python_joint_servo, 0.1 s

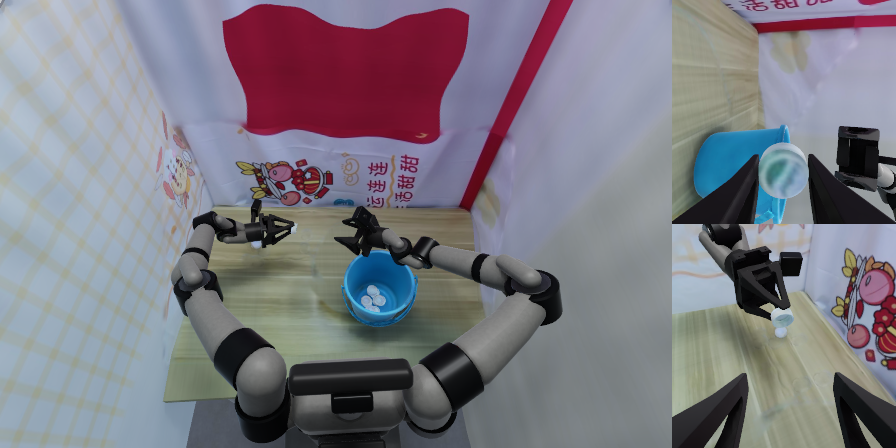R joints -87 54 -101 -104 73 -19 -16, 446 -18 292, 43 84 -33, 90 -44 7, 55. L joints -64 34 -69 -42 106 62 -64, 513 138 219, 21 -96 -16, 1 -16 99, 31. Camera -106 23 1179, 54 -2 -84, -5 -100 -1
right.servo_j([-1.513, 0.937, -1.769, -1.821, 1.275, -0.328, -0.274])
right.gripper.move(0.055)
left.servo_j([-1.114, 0.592, -1.208, -0.726, 1.856, 1.091, -1.121])
left.gripper.move(0.031)

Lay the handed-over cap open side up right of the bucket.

right.servo_j([-1.454, 0.854, -1.721, -1.736, 1.285, -0.333, -0.345])
right.gripper.move(0.056)
left.servo_j([-1.084, 0.600, -1.175, -0.748, 1.861, 1.114, -1.172])
left.gripper.move(0.020)
